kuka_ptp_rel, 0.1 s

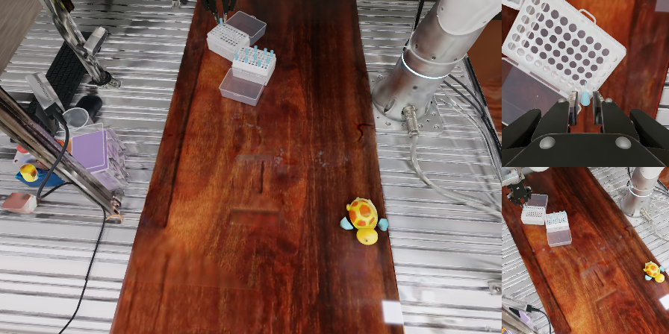R joints -26 -32 14 106 -11 47 -99, 562 -246 78, 0 0 -100, 100 5 0, 16. Camera 399 597 691, 4 -45 -89, -100 -7 0

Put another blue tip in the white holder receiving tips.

PTP_REL {A1 -0.13, A2 0.35, A3 0.10, A4 -0.45, A5 0.16, A6 -0.83, A7 -0.22}
GRIP(23.8)
